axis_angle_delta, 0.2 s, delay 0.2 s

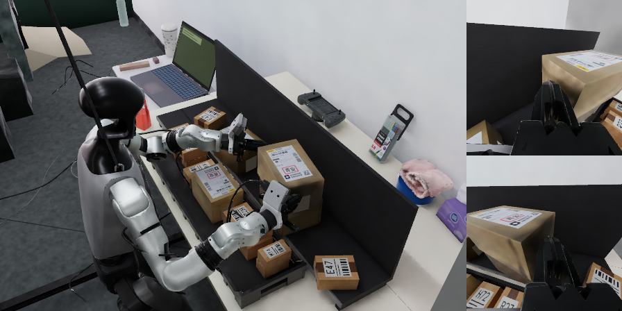R 378 -256 216, 96 27 -5, 27 -96 -1, 0. L 415 -43 213, 81 -59 -6, -59 -81 1, 0. Camera -117 -874 994, 35 69 -64, 89 -46 -1

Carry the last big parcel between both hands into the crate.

right position: 2.4 1.5 -0.5; rotation: -0.66 0.71 0.27 0.6
left position: 1.8 -2.1 -0.1; rotation: 0.52 -0.04 -0.86 0.2
